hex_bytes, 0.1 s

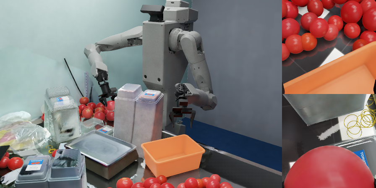R -201 717 1731, 32 86 -40, -78 0 -62, 67. L 216 651 1308, -4 64 -77, -100 0 5, 89. Base. Head 0 54. Camera 913, 0 34 94, 100 0 0

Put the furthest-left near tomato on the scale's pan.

81E8718138297F082661780080080080080080002A800800800800800
